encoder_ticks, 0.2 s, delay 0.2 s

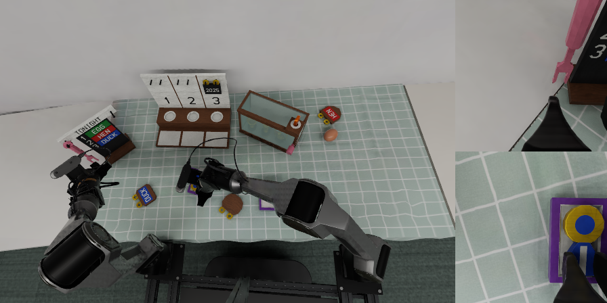R joints 67 131 -98 2 44 -12, 217 166 27, 9 28 -96, 97 -25 2, 23. L joints 49 79 -26 20 -13 -16, 256 539 125, 61 52 -60, 65 -76 1, 38. Camera 0 0 850, 39 10 -91, 2 -100 -9
2806,3535,931,2072,2544,1906,23,2600,2952,1747,2272,1895,1861,38

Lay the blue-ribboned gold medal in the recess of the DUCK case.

2805,3539,927,2077,2552,1903,36,2601,2951,1748,2266,1888,1868,37
